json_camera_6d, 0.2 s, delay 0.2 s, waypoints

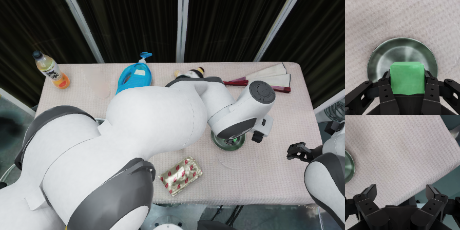R 401 153 671, -1 36 93, 82 54 -20, 85. L 222 72 840, 0 40 92, -44 82 -35, 45. Camera 849, 1 -36 -93
{"right": {"position": [0.401, 0.153, 0.671], "rotation": [0.577, -0.758, 0.304, 0.816, 0.542, -0.200], "gripper": 0.085}, "left": {"position": [0.222, 0.072, 0.840], "rotation": [0.897, 0.404, -0.178, -0.441, 0.825, -0.353], "gripper": 0.045}}

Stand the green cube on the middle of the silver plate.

{"right": {"position": [0.400, 0.154, 0.671], "rotation": [0.581, -0.757, 0.298, 0.814, 0.548, -0.195], "gripper": 0.085}, "left": {"position": [0.224, 0.068, 0.847], "rotation": [0.905, 0.399, -0.148, -0.426, 0.838, -0.341], "gripper": 0.005}}
